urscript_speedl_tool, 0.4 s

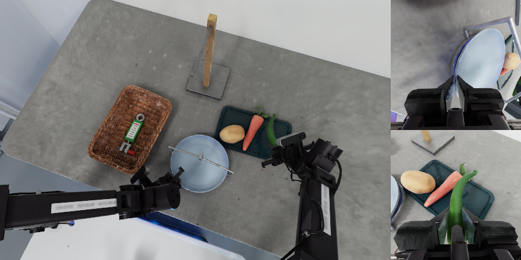R 259 730 181, -23 75 62, 94 1 34, 23. L -59 768 67, 39 84 38, 63 -54 56, 6. Camera 805, 0 95 30, 100 0 0

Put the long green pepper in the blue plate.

speedl(in_tool([-0.079, -0.208, -0.107, -0.25, -0.01, 0.28]), a=5) # right
rq_move(244) # right
speedl(in_tool([0.001, -0.005, 0.017, 0.01, -0.01, -0.01]), a=5) # left
rq_move(197) # left
